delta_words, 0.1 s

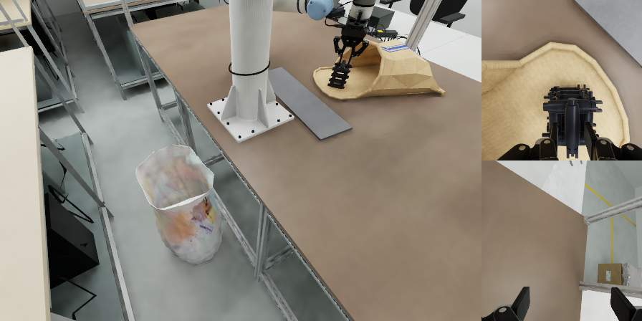R 1088 359 447, 66 71 -25, 49 -66 -58, 88. L 438 509 1006, 0 100 0, -92 0 39, 32. Camera 634, -1 75 66, 100 2 0

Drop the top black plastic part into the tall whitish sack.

L left 1 down 12 away 2 tipaway 0 open 1
